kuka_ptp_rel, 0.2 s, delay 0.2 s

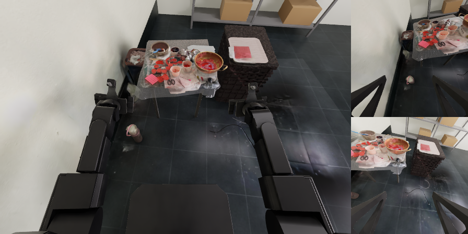R joints -5 10 0 -86 -1 1 34, 603 -280 210, 83 -9 -54, -1 -99 15, 99. L joints 6 -10 -1 86 -1 0 -35, 612 277 222, 84 10 -53, 0 -98 -18, 99. Torso joints 80. Base. Camera 219 24 730, 50 0 -87, 0 -100 0

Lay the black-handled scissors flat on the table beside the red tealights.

SET_base({forward 9.2, left -2.9, turn_left -0.29})
